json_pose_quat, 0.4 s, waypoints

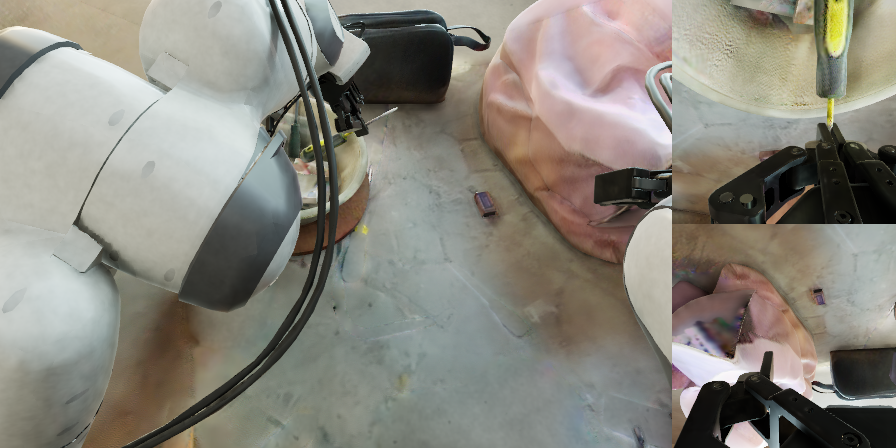R 352 -312 394, 49 -1 -87, -3 100 -3, 88. L 625 -14 142, 5 -45 -89, 99 14 -1, 4. Camera -14 -1 859, 53 1 -85, 11 -99 6
{"right": {"position": [0.352, -0.312, 0.394], "rotation": [0.251, -0.020, 0.968, -0.011], "gripper": 0.088}, "left": {"position": [0.625, -0.014, 0.142], "rotation": [0.170, 0.637, 0.735, -0.156], "gripper": 0.004}}

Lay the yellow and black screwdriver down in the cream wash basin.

{"left": {"position": [0.611, 0.068, 0.143], "rotation": [0.087, 0.379, 0.919, -0.065], "gripper": 0.000}}
